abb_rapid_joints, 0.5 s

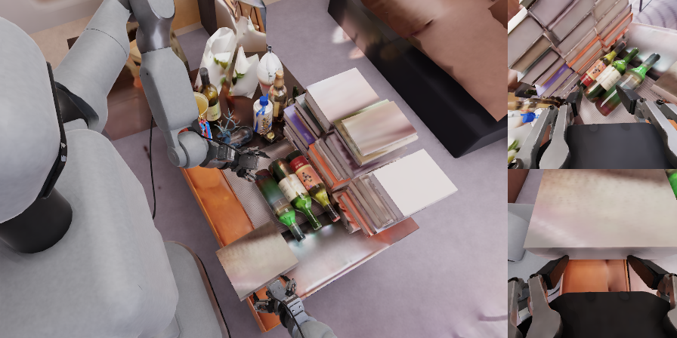R joints -57 50 -9 84 -8 2 -60, 286 -88 32, -8 63 -77, 99 12 0, 100. L joints 148 39 -54 -125 -74 -5 -57, 415 218 217, 72 -8 -69, -47 -79 -40, 59. Camera 185 -212 1099, 19 44 -88, 92 -40 0
T_ROB_R: MoveAbsJ [-56.5,50.0,-8.6,83.8,-7.7,1.6,-59.6], vmax, fine, tool0;
T_ROB_R: g_MoveTo 100.4;
T_ROB_L: MoveAbsJ [147.7,38.6,-54.2,-124.9,-74.4,-5.5,-56.7], vmax, fine, tool0;
T_ROB_L: g_MoveTo 59.4;

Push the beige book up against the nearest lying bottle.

T_ROB_R: MoveAbsJ [-55.0,59.2,-13.3,86.0,-13.0,-7.9,-56.6], vmax, fine, tool0;
T_ROB_L: MoveAbsJ [131.6,8.4,-52.2,-136.3,-81.7,-3.8,-58.3], vmax, fine, tool0;
T_ROB_L: g_MoveTo 65.5;
